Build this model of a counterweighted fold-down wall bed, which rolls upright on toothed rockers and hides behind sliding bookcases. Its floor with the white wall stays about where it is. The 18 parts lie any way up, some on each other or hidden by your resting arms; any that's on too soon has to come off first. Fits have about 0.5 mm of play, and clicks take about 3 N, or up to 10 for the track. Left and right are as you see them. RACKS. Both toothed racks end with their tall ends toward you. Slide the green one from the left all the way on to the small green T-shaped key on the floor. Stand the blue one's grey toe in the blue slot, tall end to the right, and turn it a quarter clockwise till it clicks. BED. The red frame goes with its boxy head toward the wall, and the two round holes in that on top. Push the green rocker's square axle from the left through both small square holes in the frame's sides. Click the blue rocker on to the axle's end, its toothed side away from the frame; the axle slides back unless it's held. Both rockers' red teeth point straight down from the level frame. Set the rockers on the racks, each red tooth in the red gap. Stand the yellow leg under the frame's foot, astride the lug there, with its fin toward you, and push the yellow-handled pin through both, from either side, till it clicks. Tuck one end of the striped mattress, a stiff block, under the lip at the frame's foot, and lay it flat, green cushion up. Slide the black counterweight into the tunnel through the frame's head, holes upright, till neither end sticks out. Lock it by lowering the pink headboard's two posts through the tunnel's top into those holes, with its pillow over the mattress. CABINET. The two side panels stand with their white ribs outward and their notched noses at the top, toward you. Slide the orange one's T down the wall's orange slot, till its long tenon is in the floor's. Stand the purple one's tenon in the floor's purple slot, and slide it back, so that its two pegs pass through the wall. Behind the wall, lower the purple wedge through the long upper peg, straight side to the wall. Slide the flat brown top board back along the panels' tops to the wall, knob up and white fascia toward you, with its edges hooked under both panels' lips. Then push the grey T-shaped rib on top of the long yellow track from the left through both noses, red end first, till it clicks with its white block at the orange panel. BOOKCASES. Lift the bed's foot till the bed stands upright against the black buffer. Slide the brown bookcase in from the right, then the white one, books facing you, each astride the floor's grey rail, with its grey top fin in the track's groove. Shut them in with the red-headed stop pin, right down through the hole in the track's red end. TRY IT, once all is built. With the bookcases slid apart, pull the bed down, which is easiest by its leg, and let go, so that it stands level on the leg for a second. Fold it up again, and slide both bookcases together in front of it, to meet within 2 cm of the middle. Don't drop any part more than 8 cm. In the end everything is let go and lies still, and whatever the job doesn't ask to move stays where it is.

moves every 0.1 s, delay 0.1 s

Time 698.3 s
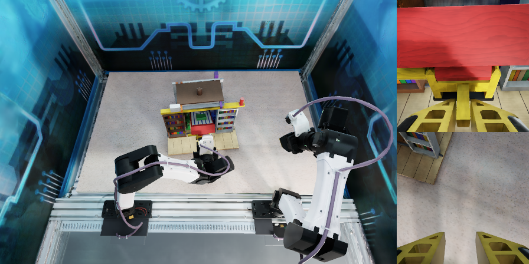C561 R573673340476582552591501541023 L498712358489529595599502510010

L500525490497499497500
L500525491497499497500
L500519494498499497500
L500517495498499497500
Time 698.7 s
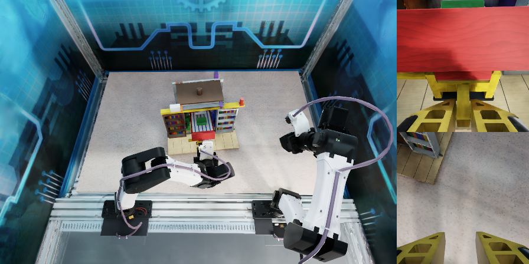C561 R573673340476582552591501541023 L498718355489531595599502511010

L500516496498499498500
L500516496498500498500
L500514497
L501512498
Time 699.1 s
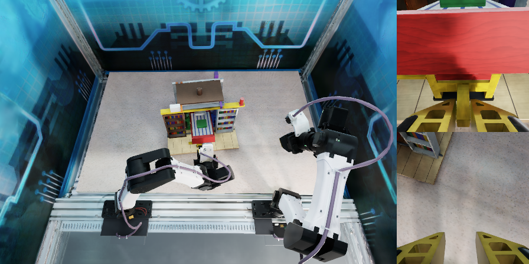C561 R573673340476582552591501541023 L498722354489532594599502511010

L501513498498500499500
L500511498
L500511499
L500510499
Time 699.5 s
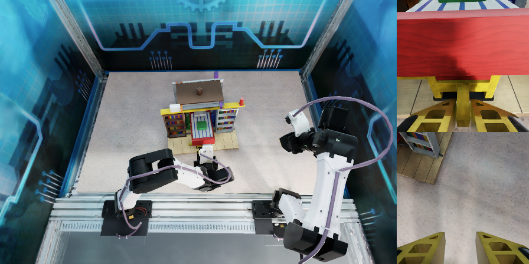C561 R573673340476582552591501541023 L498725354489532594599503511010

L500510499
L500508499
L500506500
L500505500
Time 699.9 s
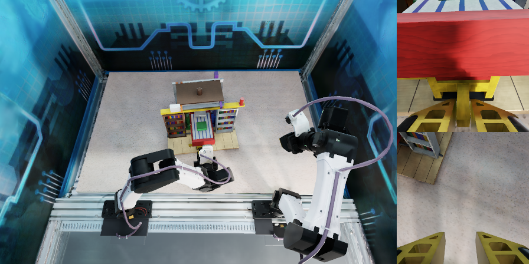C561 R573673340476582552591501541023 L498726353489533594599503511010

L500505499
L500505499
L500504499
L500503500
hold
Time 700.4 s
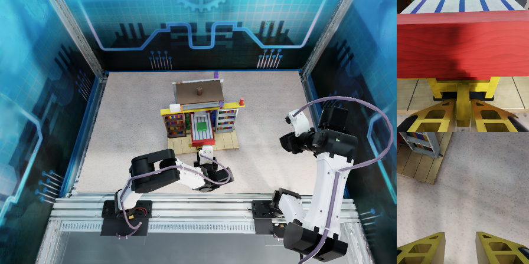C561 R573673340476582552591501541023 L498727353489533594599502511010

hold
hold
hold
hold
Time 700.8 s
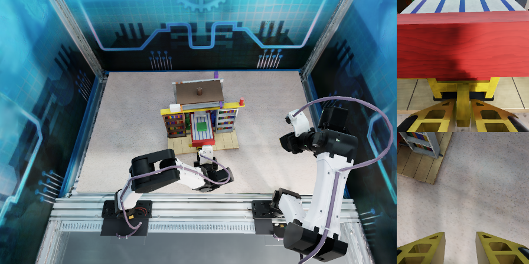C561 R573673340476582552591501541023 L498727353489533594599502511010

hold
hold
L500501500500500501517
L500501500500500501517
